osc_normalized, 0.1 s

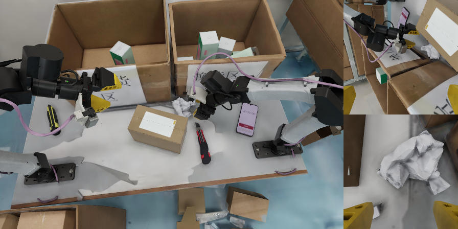R 192 -159 87, 18 52 -83, 94 -34 0, 60. L 121 127 362, 7 -83 -56, -7 56 -83, 93. Camera -205 -24 865, 44 -3 -90, -11 -99 -2

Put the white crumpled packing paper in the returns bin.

[0.000, 0.000, 0.000, 0.000, 0.000, 0.000, -0.25, -0.018, 0.002, -0.005, 0.006, -0.037, -0.043, -1.00]
